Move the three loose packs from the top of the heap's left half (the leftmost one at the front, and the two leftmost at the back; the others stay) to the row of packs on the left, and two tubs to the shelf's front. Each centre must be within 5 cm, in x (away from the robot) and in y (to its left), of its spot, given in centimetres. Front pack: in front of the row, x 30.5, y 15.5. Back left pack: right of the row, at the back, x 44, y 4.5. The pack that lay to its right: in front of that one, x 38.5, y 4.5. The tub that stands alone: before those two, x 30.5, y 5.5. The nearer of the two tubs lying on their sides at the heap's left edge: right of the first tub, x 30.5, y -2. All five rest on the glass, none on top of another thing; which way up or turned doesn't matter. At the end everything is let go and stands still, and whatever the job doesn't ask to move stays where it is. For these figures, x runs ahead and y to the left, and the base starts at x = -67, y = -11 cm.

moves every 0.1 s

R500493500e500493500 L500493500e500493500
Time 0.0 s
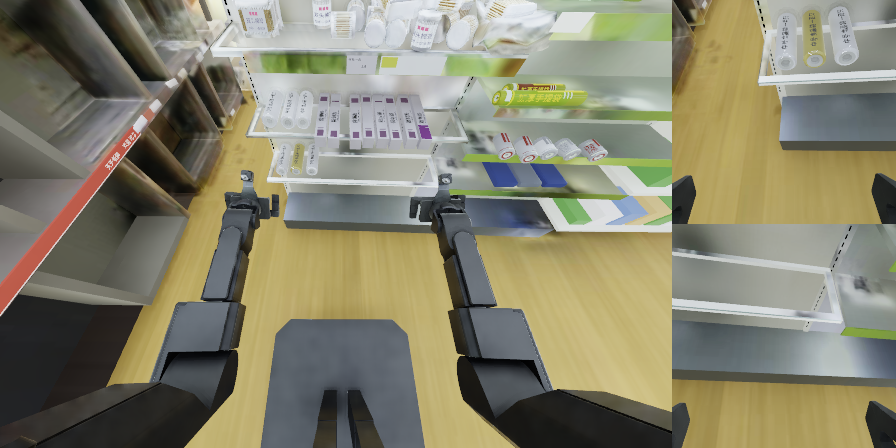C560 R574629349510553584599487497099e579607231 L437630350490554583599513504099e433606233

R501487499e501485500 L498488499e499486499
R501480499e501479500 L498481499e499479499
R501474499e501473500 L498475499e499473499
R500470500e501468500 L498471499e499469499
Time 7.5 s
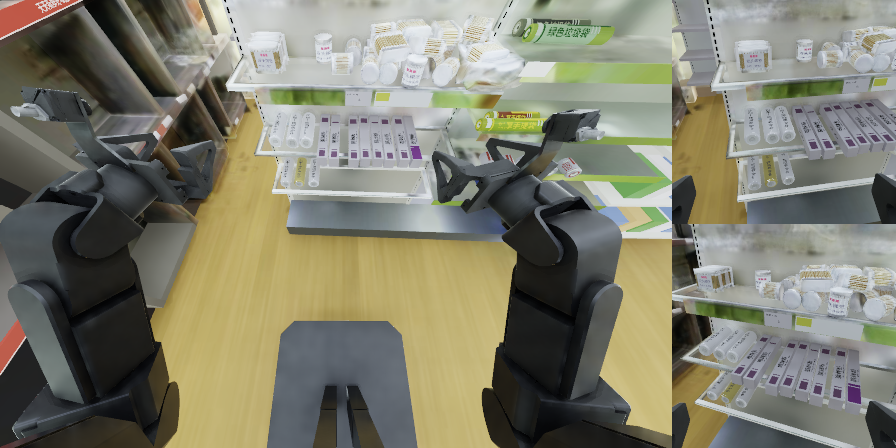C560 R551551318472508596596500529099e584601219 L440548319518514597598500481099e414596218

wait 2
B505499499
B509497498
B514496497
B518495497
B520494496
B520493496
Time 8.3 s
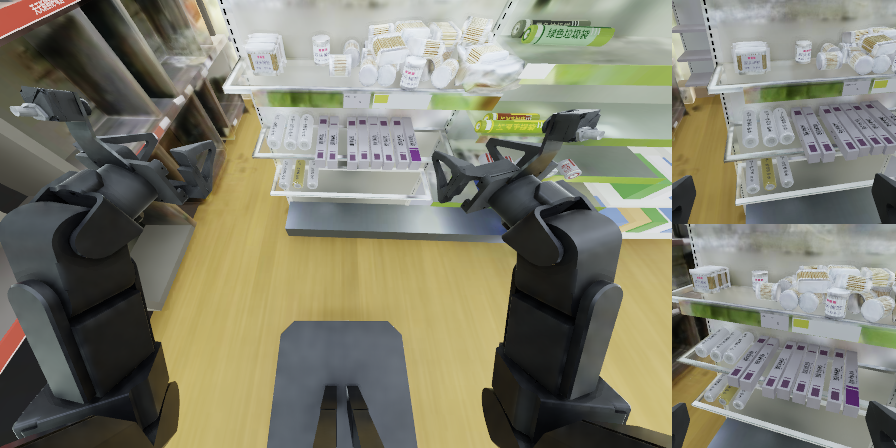C560 R551555318471508595596500529099e585604219 L440551318518514597598500482099e416599217

B520493496
B520493496
B520493497
B520493497
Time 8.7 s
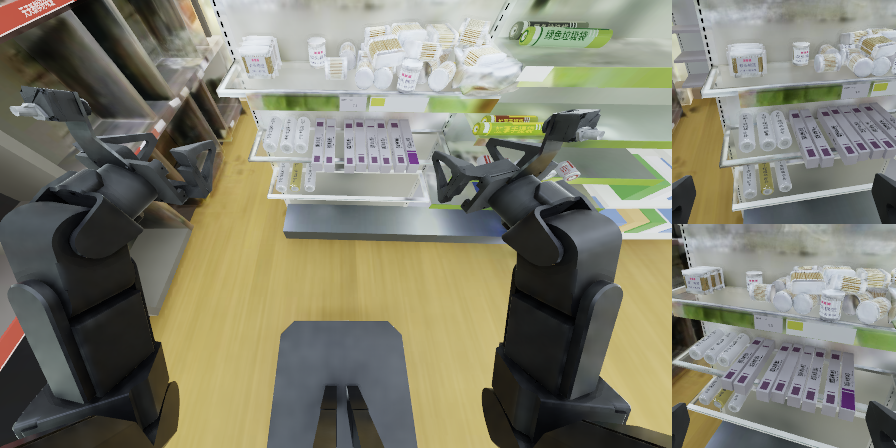C560 R551555320472508596596500529099e584605221 L440551321518514597598500481099e414600220

B520494496
B520494496
B520494496
B520493496
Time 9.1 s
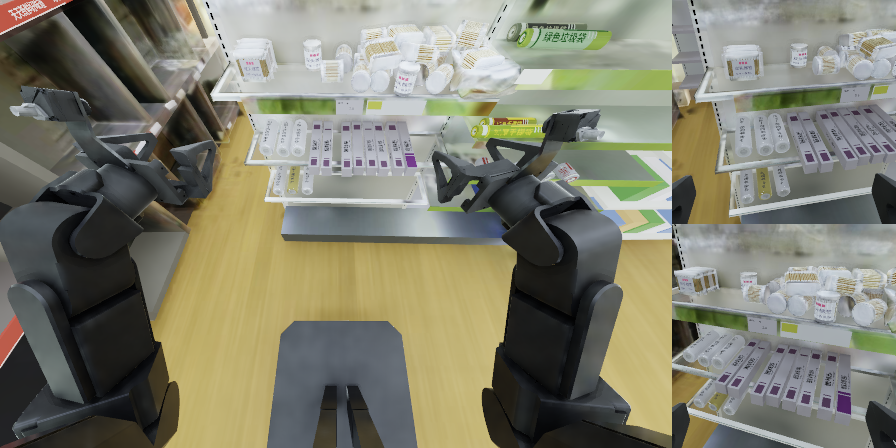C560 R554555320471508595596500529099e588605221 L443552320518514597598500482099e418600219

B520493496
B520493497
B520493497
B520493496
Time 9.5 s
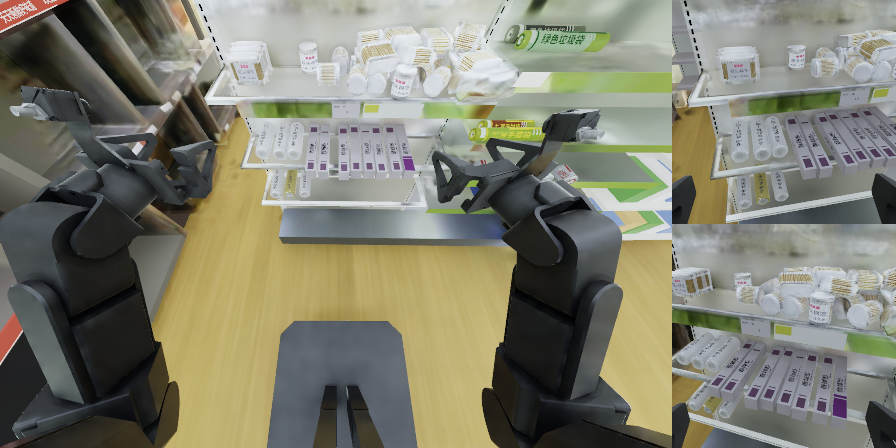C560 R550557320471508595596500529099e584607220 L439553319518514597598500482099e414602219

B520494496
B520494496
B520494496
B520493496
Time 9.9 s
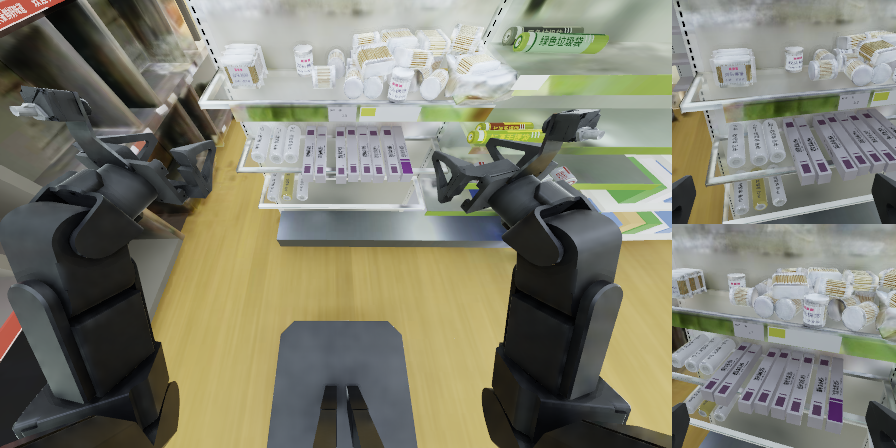C560 R551555319472508596596500528099e584605219 L441552319519514597598500481099e415600219

B520493497
B520493497
B520493496
B520494496
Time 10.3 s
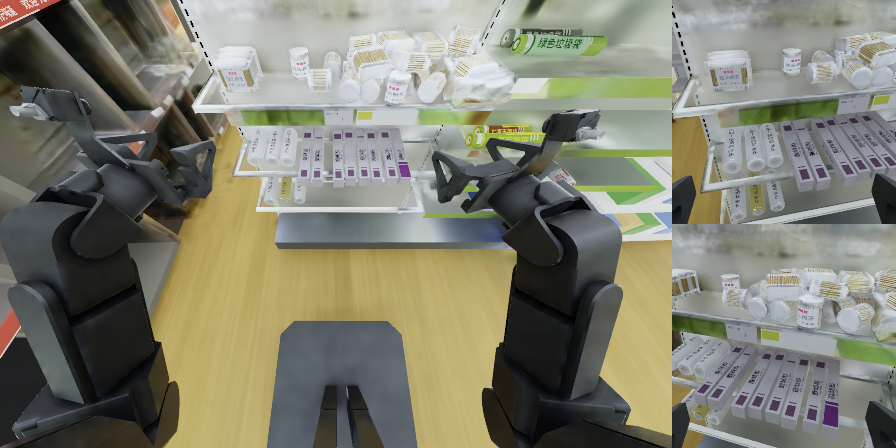C560 R554557315472508596596500528099e586607216 L443554316519514597598500481099e417602216

B520494496
B520494496
B520493496
B520493497
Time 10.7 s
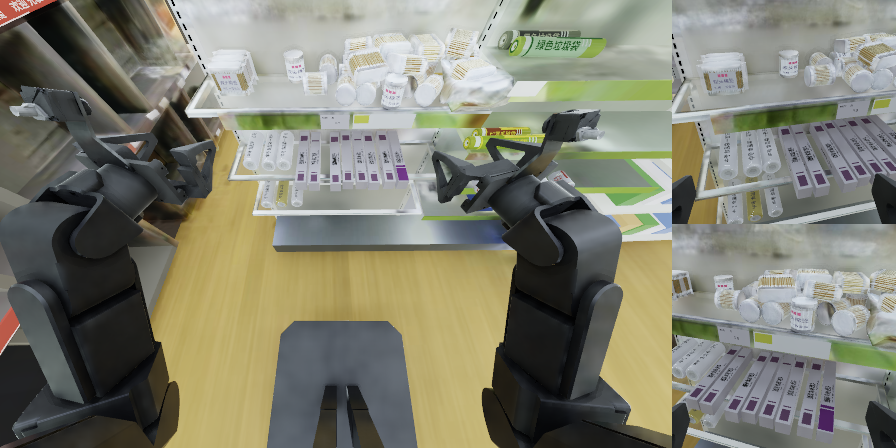C560 R550555318471508595596500529099e584605219 L439552318518514597598500482099e414600218

B520493497
B520493496
B520493496
B520494496
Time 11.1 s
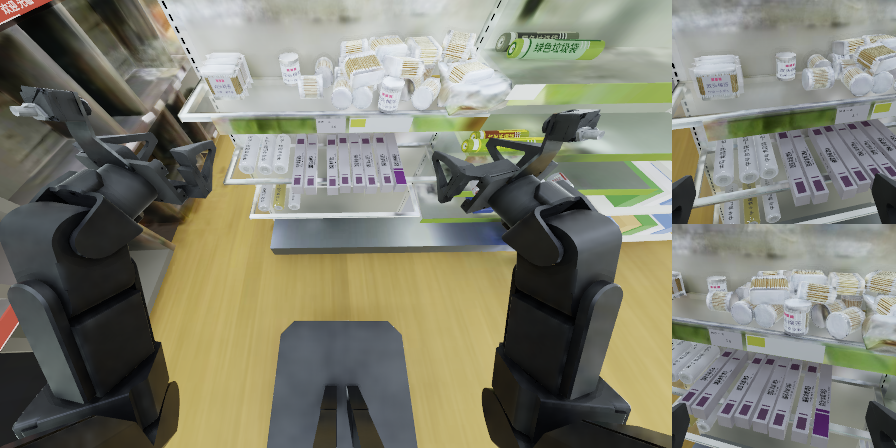C560 R551556317470508595595500530099e586606218 L440552316517514598598500483099e416601216

B520494496
B520494496
B520493496
B520493497
